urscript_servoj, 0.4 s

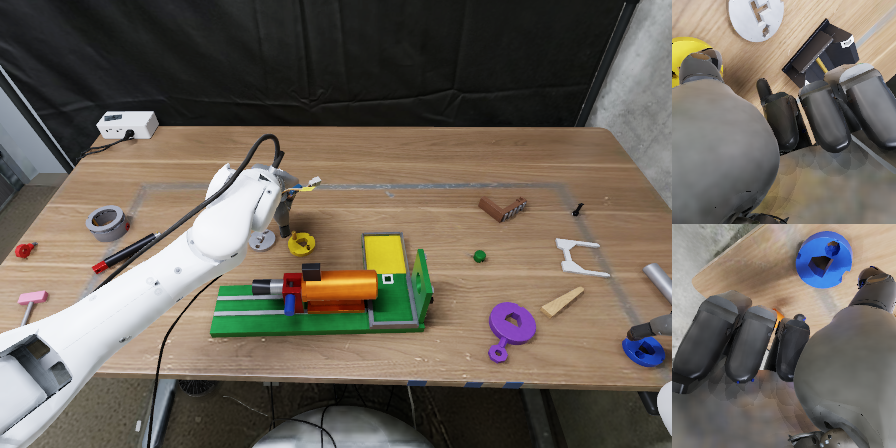R joints -85 -17 15 -132 -83 -43 55, 353 -495 59, 0 0 -100, -35 94 0, 71, tips -67 -126 229, -64 -210 228, -27 -140 130, -8 -146 122, 9 -152 116. L joints 29 30 49 -100 73 27 -51, 591 139 54, -4 27 -96, 99 15 0, 42, tips -63 146 219, -63 199 219, -28 152 127, -8 158 118, 9 162 111. Camera 64 4 642, 67 3 -74, 2 -100 -2
servoj([-1.4801, -0.2920, 0.2676, -2.3106, -1.4503, -0.7502, 0.9529]) # right
rq_move(67) # right
set_thumb([-0.067, -0.126, 0.229]) # right
set_index([-0.064, -0.210, 0.228]) # right
set_middle([-0.027, -0.140, 0.130]) # right
set_ring([-0.008, -0.146, 0.122]) # right
set_little([0.009, -0.152, 0.116]) # right
servoj([0.5102, 0.5285, 0.8522, -1.7502, 1.2779, 0.4660, -0.8846]) # left
rq_move(142) # left
set_thumb([-0.063, 0.146, 0.219]) # left
set_index([-0.063, 0.199, 0.219]) # left
set_middle([-0.028, 0.152, 0.127]) # left
set_ring([-0.008, 0.158, 0.118]) # left
set_little([0.009, 0.162, 0.111]) # left

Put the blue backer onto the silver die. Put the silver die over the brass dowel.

rq_move(61) # right
set_thumb([-0.066, -0.127, 0.229]) # right
set_index([-0.064, -0.209, 0.228]) # right
servoj([0.3586, 0.2435, 0.9718, -1.3647, 1.6047, 0.7959, -1.1957]) # left
rq_move(59) # left
set_thumb([-0.069, 0.131, 0.219]) # left
set_index([-0.071, 0.217, 0.219]) # left
set_ring([-0.009, 0.158, 0.118]) # left
